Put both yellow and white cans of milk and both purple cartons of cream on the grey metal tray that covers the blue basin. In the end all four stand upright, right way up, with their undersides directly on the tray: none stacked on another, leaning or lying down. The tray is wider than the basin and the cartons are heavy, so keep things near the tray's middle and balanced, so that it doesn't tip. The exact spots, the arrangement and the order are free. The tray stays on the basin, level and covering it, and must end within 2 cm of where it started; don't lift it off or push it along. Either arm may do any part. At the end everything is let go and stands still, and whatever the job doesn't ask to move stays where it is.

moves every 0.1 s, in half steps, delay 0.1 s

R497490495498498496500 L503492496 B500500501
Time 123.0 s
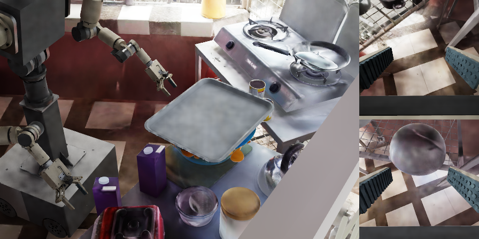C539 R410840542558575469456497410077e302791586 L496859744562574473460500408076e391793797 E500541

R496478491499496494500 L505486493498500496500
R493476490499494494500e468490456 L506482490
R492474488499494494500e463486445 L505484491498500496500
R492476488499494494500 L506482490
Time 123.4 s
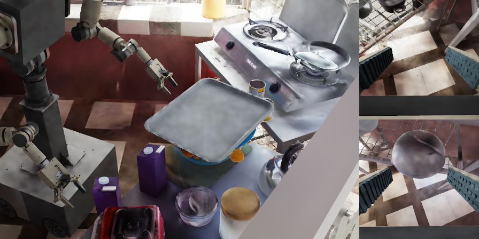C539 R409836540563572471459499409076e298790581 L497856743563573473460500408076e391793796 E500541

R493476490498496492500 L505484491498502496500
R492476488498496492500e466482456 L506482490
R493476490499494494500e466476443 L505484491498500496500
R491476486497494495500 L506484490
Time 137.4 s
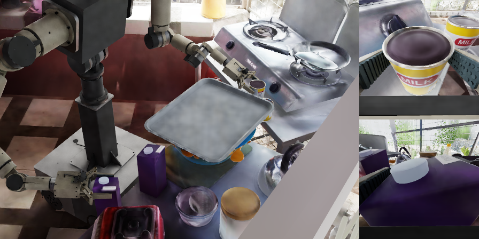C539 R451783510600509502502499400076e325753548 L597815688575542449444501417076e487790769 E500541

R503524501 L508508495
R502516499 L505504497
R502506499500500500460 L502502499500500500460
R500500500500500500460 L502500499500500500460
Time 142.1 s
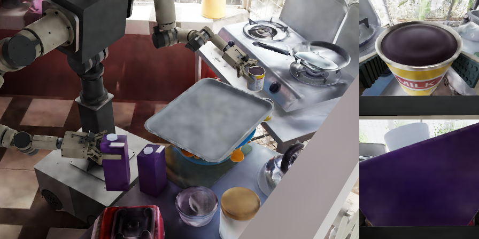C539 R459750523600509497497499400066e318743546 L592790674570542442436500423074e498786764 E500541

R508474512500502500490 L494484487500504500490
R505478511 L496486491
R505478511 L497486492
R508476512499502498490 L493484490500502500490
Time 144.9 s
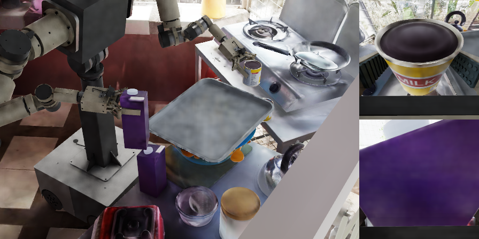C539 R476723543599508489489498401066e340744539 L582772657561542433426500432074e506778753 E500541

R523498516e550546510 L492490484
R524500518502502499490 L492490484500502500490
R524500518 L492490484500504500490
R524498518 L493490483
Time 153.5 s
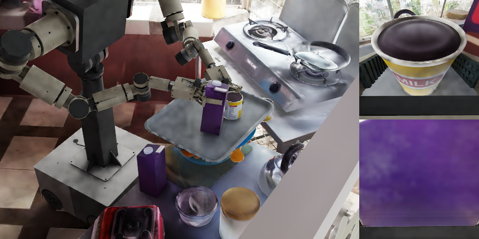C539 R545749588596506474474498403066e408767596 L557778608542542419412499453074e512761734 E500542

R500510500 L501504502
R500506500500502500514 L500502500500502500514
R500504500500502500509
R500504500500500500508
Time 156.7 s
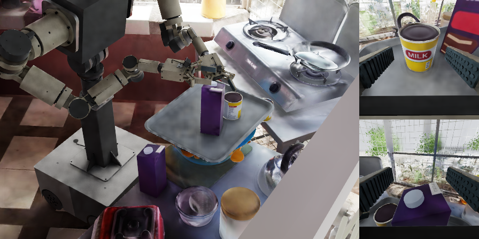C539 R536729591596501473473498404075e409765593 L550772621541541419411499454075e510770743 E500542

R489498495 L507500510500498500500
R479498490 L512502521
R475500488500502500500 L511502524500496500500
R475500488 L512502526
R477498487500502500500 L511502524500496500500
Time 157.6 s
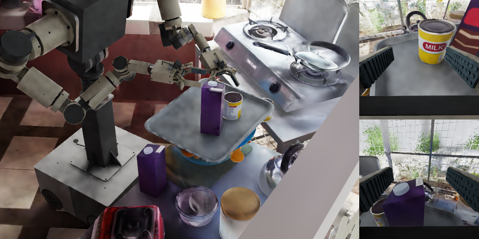C539 R526728587596502471471498404075e404769590 L555773630545542421414499450075e509774748 E500542

R481508489500502500500 L512502521500498500500
R478510485e484518508 L514502524500496500500
R480512487500504500500e484518508 L513502523500496500500
R478512485 L514504524500496500500
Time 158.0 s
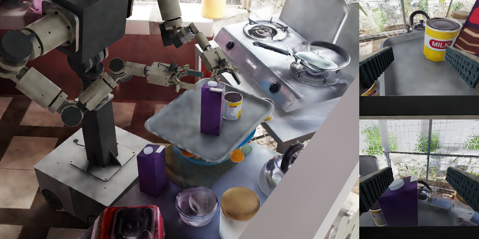C539 R522730584595501470470498405075e401771590 L557773634547542422414499448075e510775750 E500542

R480510487501502502500 L512504526
R478510485 L512502526500496500500
R487506492 L507502514e492506503
R487510492500502500500 L508504512
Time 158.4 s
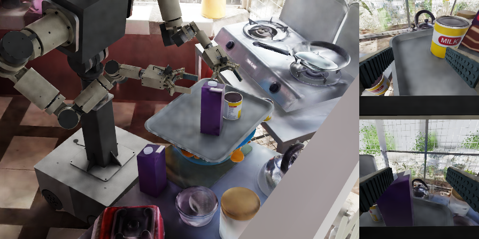C539 R518732581595502468468498405075e398774590 L560773640549542423416499446075e510776754 E500542

R481512489 L513504520500496500500
R480514487503502501500 L515506523
R481514486 L514506522500496500500
R481514486 L516504521
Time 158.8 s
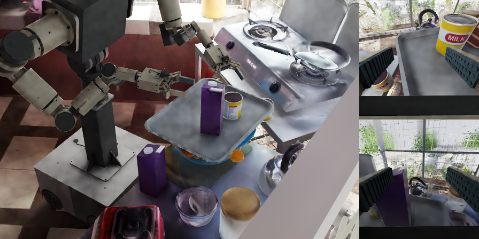C539 R514734579594503467467499406075e395776589 L562774643550542424417499444075e509777755 E500542

R480516487500502500500e480516506 L517506522501496502500
R480516487e481514508 L515506523
R488510493 L509502513
R487508492501502502500 L510504512500496500500
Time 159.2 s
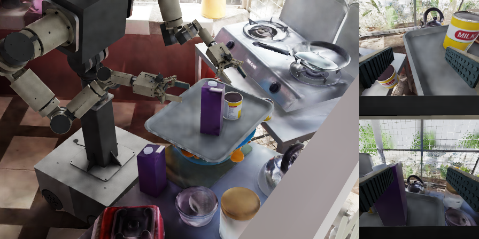C539 R510737576594503466466499406075e390779589 L565775648552542426418499442075e510778759 E500542

R482512488 L515508516
R481516486500504500500 L518510520500496500500
R481516486 L520508520
R481516489501502502500 L519508518500496500500
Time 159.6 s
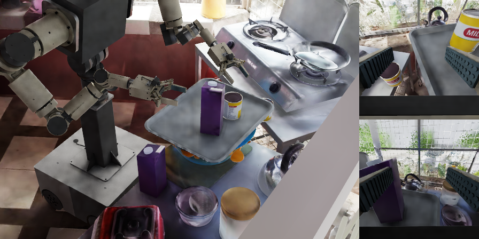C539 R507739574593503464464499407075e387781589 L569776651554542427420499440075e510779761 E500542

R480514487 L518508520
R480514487501502502500 L518508520500496500500
R487510492 L510504512
R489510491500502500500 L511508509
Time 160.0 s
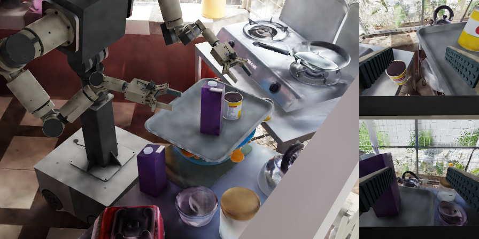C539 R502742571593504463463500407075e382783589 L572777655556542429422500438075e510780764 E500542

R483512489 L518512512500496500500
R480516487501502502500 L519514514
R481516486501504502500 L516514513501496502500
R481516486 L520514516
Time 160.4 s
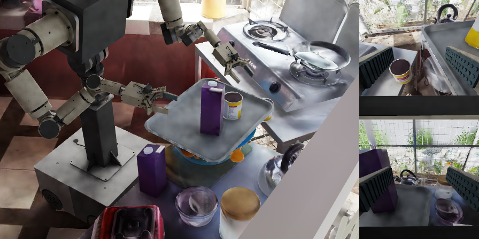C539 R499745569592505461461500408075e378784589 L576780658558542430423500436075e510780765 E500542

R480516487 L519512514500496500500
R480516487500502500500 L520514516
R488510493 L511510509
R488510493501502502500 L509512506500496500500
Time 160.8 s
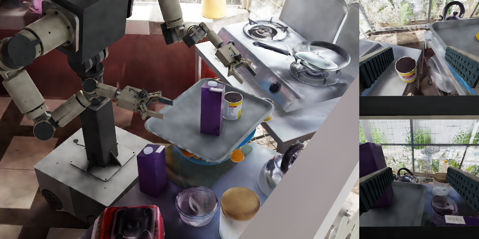C539 R495748566591505460460499408075e374786588 L580782661559542431424500435075e510780767 E500542

R482512488 L513520506
R481514486500502500500 L513524506500496500500
R481516486500504500500 L513522508
R480516487 L513522508501496502500
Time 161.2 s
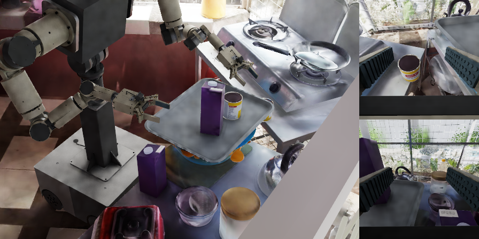C539 R491751564591505458458499409075e369787588 L582786662561542433426500432075e509781768 E500542

R480516487503502501500 L514524507501494502500
R478516485 L513522506
R487510492 L508514504
R487510492500502500500 L506516501500496500500
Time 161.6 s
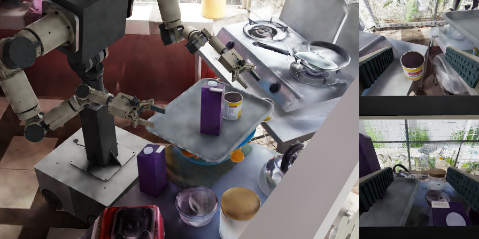C539 R488753561590506457457500410075e365788588 L585790663563543435428500431075e508782768 E500542

R483512489 L507524500
R480516487501502502500 L506528501500496500500
R478516485 L506528501
R480514487501504502500 L506528498500496500500
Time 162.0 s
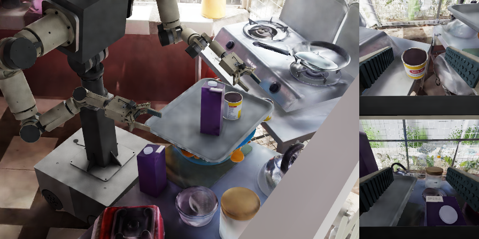C539 R483757559590507456456500410075e360789589 L586796664565542437430500429075e505783767 E500542

R481514486e480504513 L507526500
R483514489 L504524499499498503500
R487510492 L504516499
R488508493500502500500 L504514499500498500500
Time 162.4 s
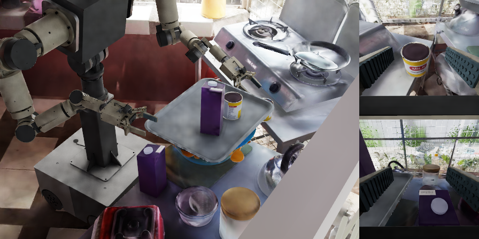C539 R480759556589507455455500411075e355789590 L588801663566543438431500427075e503784766 E500542

R487510492 L504516499
R487512492 L503518501500496500500
R487510492501502502500 L503516501
R490508492 L502514499
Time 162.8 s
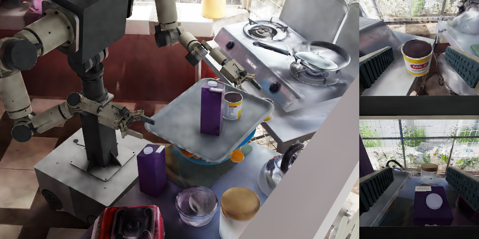C539 R477761555588508454453500412075e352789590 L589804663567542439433500426075e501785765 E500542

R491506494 L502512499
R491506494 L502510499
R492506496 L502510499500498500500
R493504497500502500500 L503510501
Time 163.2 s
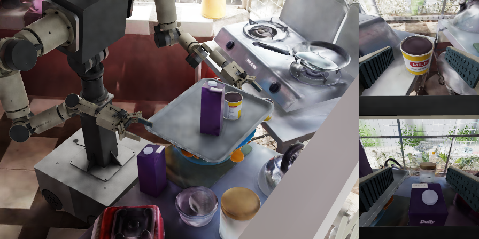C539 R476762554588508453453500412075e350789590 L589806663568542440434500425075e500785765 E500542

R493504497 L502508499
R495504496 L502508499
R495504496 L502506499500498500500
R495504496 L502506499
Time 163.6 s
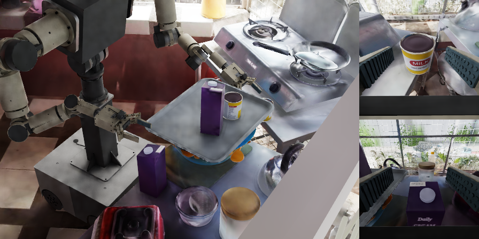C539 R475763553588508453453500412075e349789591 L590808663568542440434500425075e499785764 E500542

R495504496 L500506500
R496504498 L501506502
R496502498500502500500 L502504499
R496502498 L502504499
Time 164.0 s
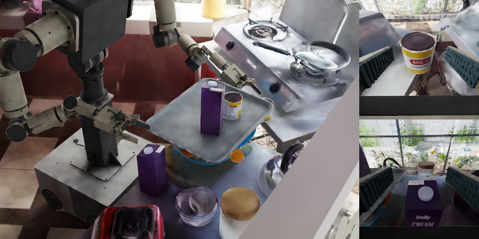C539 R474764552588508452452500412075e348789591 L590809663568543441434500425075e499785763 E500542

R496504498 L500504500
R496504498 L500506500500498500500
R496502498 L502506499
R496502498 L502504499
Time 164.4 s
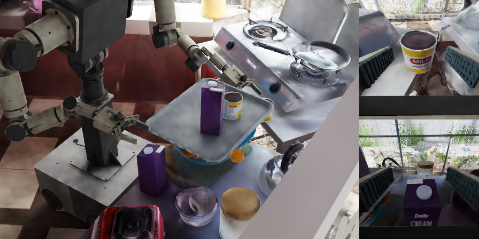C539 R473764552587508452452500412075e347789591 L590810663569542441435501424075e498785763 E500542

R496502498 L500504500
R496502498 L500504500
R496502498 L502504499
hold
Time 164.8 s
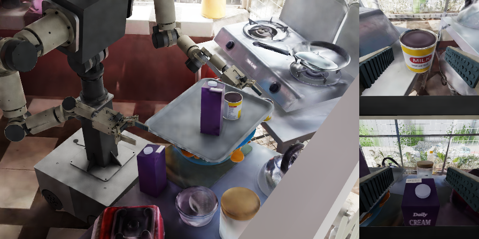C539 R473765552587508452452500412075e346789591 L590810663569542441435501424075e498785762 E500542

hold
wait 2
R510502493503502501500 L502502499
R520504487 L505502497500498500500
R525504486 L507502496
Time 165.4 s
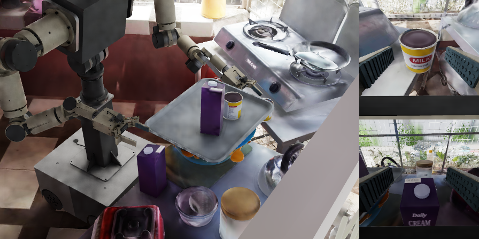C539 R474765550587509451451501413075e348789591 L591811663569542442435501424075e498785762 E500542

R523504485 L507504496
R523504485 L507504496
R518502488 L505502497
R515510490 L511504491
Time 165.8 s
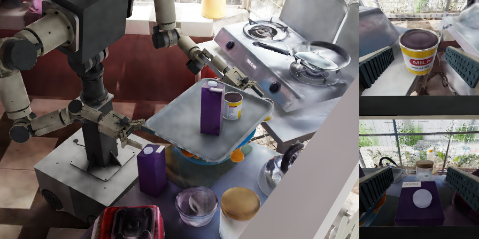C539 R479766547587509451451501413075e352789589 L592811662569542442436501424075e499784760 E500542

R514518493 L518506483
R514522493 L520506482
R515522490 L521508484
R510514493 L514506488
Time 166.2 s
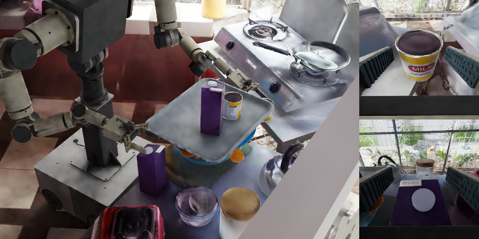C539 R482770546587509451451501413075e354789590 L595813659569542442436500423075e500782757 E500541

R505516497 L509506492
R503524498 L509508492
R503528498 L509510492
R503528498 L509510492
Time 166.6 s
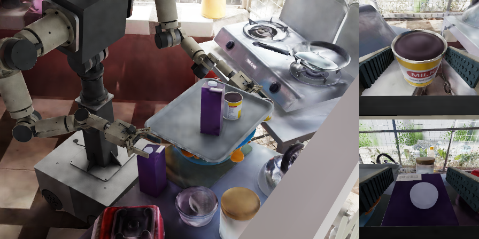C539 R484775545587508451451501413075e354790592 L598815657569542442436501423075e502780754 E500541

R503528498 L510508493
R503528498 L509510492
R503528498 L509510492
R502528499 L507510493
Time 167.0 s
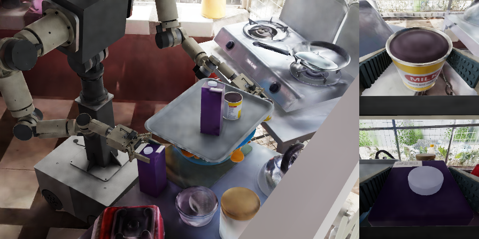C539 R484781545587508451451501413075e354791595 L600817655569542442436501423075e502778751 E500541

R502528499 L507510493
R503526498 L507510493
R502516499 L507506496
R500504500501498502460 L502502499499500503460
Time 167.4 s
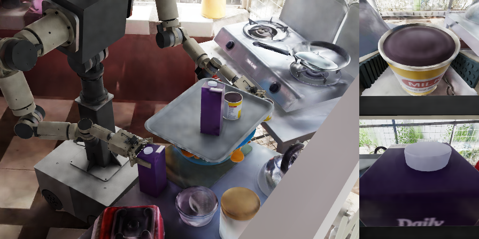C539 R485786544587509451451501413075e354791597 L601818654569542442436501423075e503777748 E500541

R500500500501498502460 L500500500498500501460e509500506
R500500500500500500460e504502509 L499500498500500500460
R499500498500500500460e504502514 L500500500502500499460
R499500498500500500460 L500500500500500500460
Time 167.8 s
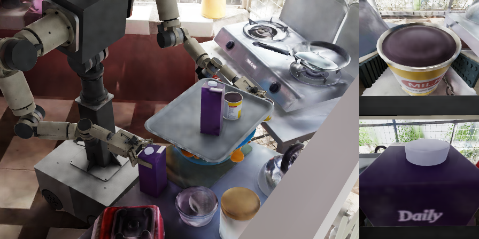C539 R485786544587509452452501412067e354791598 L601818654569543442436500423074e504776749 E500541

R500500500500500500460
hold
hold
hold
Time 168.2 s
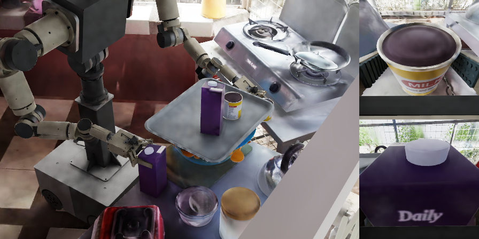C539 R485786544587509452452501412067e354791598 L601819654569543442436500423074e504776749 E500541

hold
R500488500 L500486500
R500476500 L500474500
R500468500 L501472497
R500468500 L501472497
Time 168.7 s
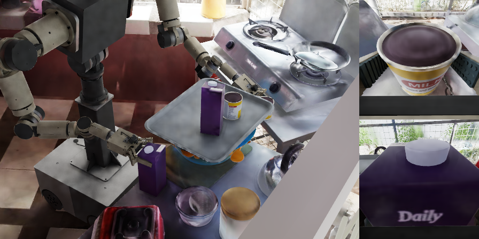C539 R484782544587510452452502413067e354791596 L601815654569543442436499423074e505777750 E500541

R503468501 L499470498
R503468501 L500470500
R501466502 L500470500
R501472502 L502476499
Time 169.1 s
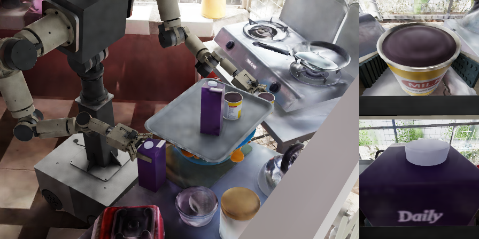C539 R485777544587510452452502413067e355790592 L601810654569543442436499423074e507777752 E500541

R501484502 L501488497
R500492500 L499494498
R500494500
R501494502
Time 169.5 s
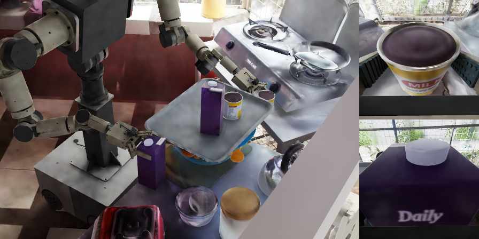C539 R485775544587510452452502412067e355790591 L601807654569543442436499423074e507776752 E500541

R501496502
R500496500
hold
hold
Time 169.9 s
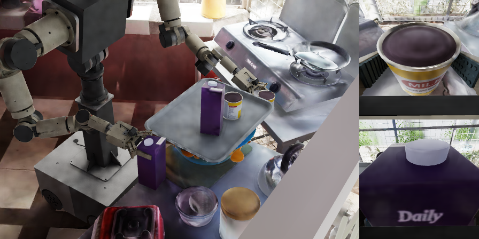C539 R485775544587510452452501412067e355790591 L601807654569543442436500423074e507776752 E500541

hold
R499486503 L497488502
R499474506 L492478503500502500490
R500470507 L491474504499504498490
R500470507499498498490 L491474504
R500470507 L491476504500504500490
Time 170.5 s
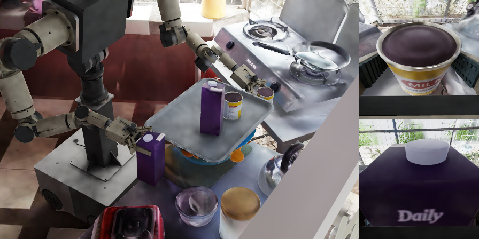C539 R484770545587510452452501412067e356789589 L600803655568543441435500424074e508777755 E500541

R499470506500498500490 L491472504
R499470506 L491472504500504500490
R499474506497498499490 L492478503
R500474507 L493476504
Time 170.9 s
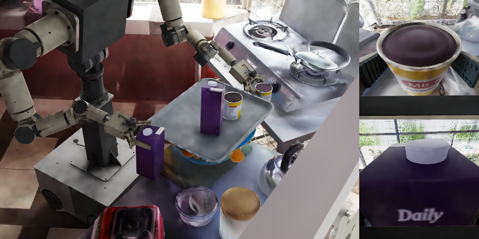C539 R484765546588510453453501412067e357788586 L597798655566543439433500426074e510777758 E500541

R499472506499498498490 L491474504499502498490
R500470507 L489474502499504498490
R499470506500498500490 L491474504
R500470507 L491472504500504500490
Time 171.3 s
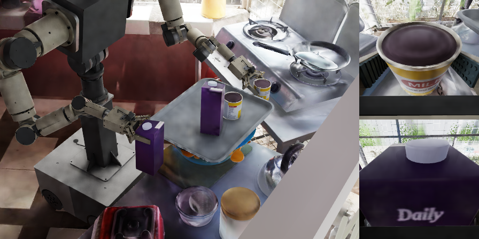C539 R484759548589509455455501411067e359787583 L595793656566543438431500427074e512777760 E500541

R500470507499498498490 L489472502
R500470507 L492472503
R499474506500498500490 L492476503500502500490
R500474507499496498490 L491476501500504500490
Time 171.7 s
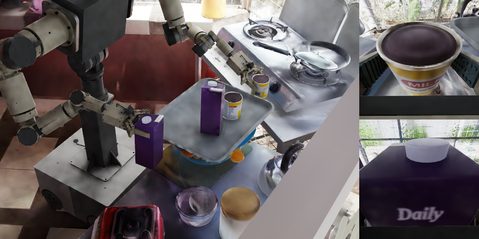C539 R484753549589509456456501410067e362786581 L593788657564543436430500429074e513777761 E500541

R504472509 L487476499499504498490
R505472511 L487474499
R503470512500498500490 L486476500500504500490
R503470512500496500490 L484474498
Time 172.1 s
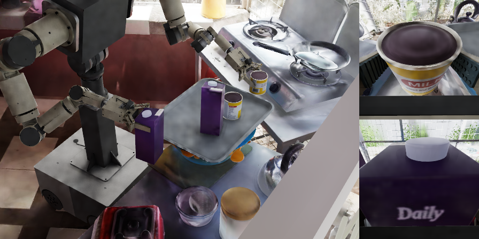C539 R484748551590509457457501410067e365785579 L590783657562543434427500431074e515776762 E500541

R503470512 L487474499499504498490
R502472511499498498490 L486474497
R502476511 L490478499
R506480513499498498490 L485480495498504501490
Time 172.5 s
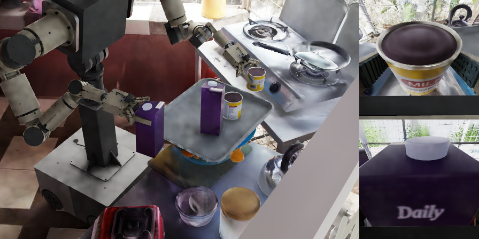C539 R485743554591509459459501409067e370783577 L587779656561542433426500432074e516775762 E500541

R510482519 L481480493
R512482521498498501490 L483480492
R514482522 L482480490499504498490
R514482522499498498490e525500520 L479478490
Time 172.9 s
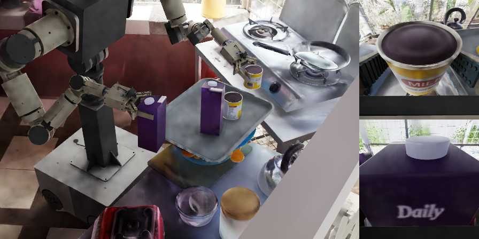C539 R487740558591509460460500408067e374782578 L583775654559542431424499435074e516775761 E500541

R512482521e523502521 L480480492500502500490
R512484521502498499490 L482480490500504500490
R509486518 L486484493
R511492517499498498490 L485488491
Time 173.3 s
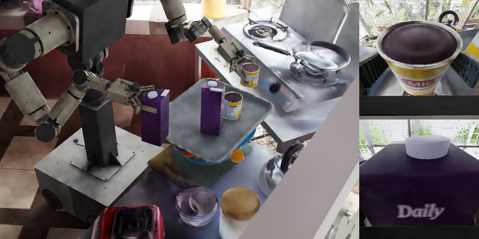C539 R489737562592508461461501408067e379782581 L579772653558542430423499436074e517774760 E500541

R516496521 L480490487500502500490
R515498523 L478490485
R515496523500498500490 L478490485499504498490
R515496523 L478490485
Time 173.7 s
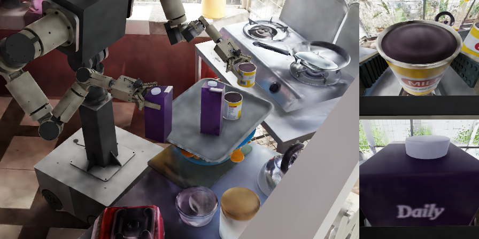C539 R493736567592508462462500407067e382782584 L575770650556542429422500438074e516774757 E500541

R515496523499498498490e514502522 L480492487498502501490
R516498525e513502523 L477492487498504501490
R515500519500498500490 L481492489
R515500519 L482496488
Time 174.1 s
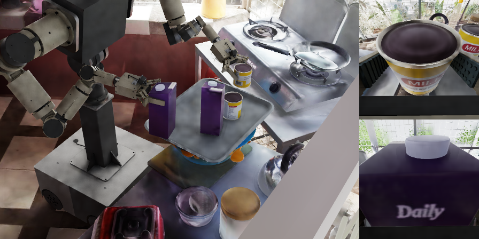C539 R496736571593507463463500407067e384782587 L571769647555542428420499439074e515774756 E500541

R514500522500498500490 L480498484500502500490
R515500523 L477500484500504500490
R517500522499498498490 L478500485
R518502524 L478500485500504500490
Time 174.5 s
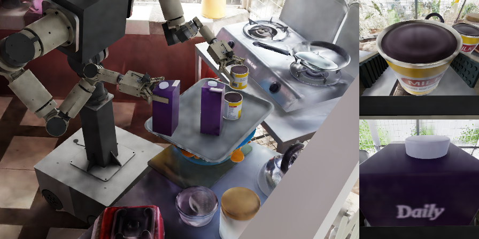C539 R499737576593507465465500406067e387781589 L566769644553542427419499441074e513774753 E500541

R515504523500496500490 L478500485
R515502523 L478498485500504500490
R515500519e508500519 L481500486
R513502520e506500520 L482500488499502498490
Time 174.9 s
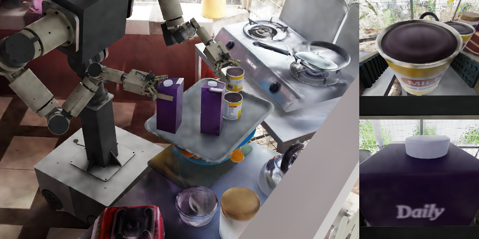C539 R503738580594507466466500406067e388781592 L561770641551542425418499443074e511775752 E500541

R514504522500498500490 L478502485497504499490
R517504522 L480506484
R517504522499498498490 L480506484500502500490e478506485
R515504523 L478504485e478506485
